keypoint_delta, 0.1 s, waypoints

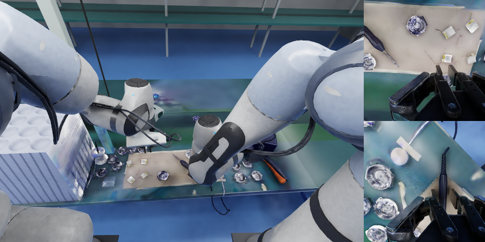R 103 728 389, 1 100 -1, -68 0 -73, 31. L -126 639 460, -1 100 0, -98 -1 -18, 19. Camera 742, 3 70 71, 100 -4 0

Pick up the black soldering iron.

R499497498498500498504500504 L500501499497499500505499502
